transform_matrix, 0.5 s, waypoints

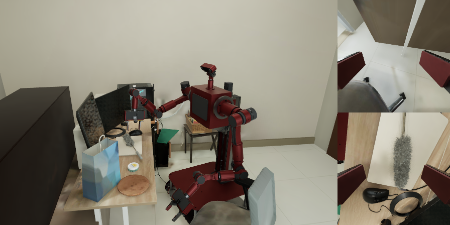R 618 -188 134, 14 9 -99, 99 4 14, 91. L 563 420 -223, 74 1 -67, 0 -100 -1, 92. Base. Camera 1024 1420 866, -38 -86 -34, -91 41 0
right matrix: -0.052 0.989 0.136 0.618 0.995 0.040 0.091 -0.188 0.084 0.140 -0.987 0.134; gripper: 0.091
left matrix: 0.674 0.001 0.739 0.563 -0.008 -1.000 0.009 0.420 0.739 -0.012 -0.674 -0.223; gripper: 0.092
base: 0.000 0.000 0.000

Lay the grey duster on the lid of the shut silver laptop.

right matrix: -0.051 0.989 0.137 0.603 0.995 0.039 0.092 -0.192 0.085 0.141 -0.986 0.151; gripper: 0.092
left matrix: 0.674 0.002 0.739 0.563 -0.008 -1.000 0.009 0.420 0.739 -0.012 -0.674 -0.223
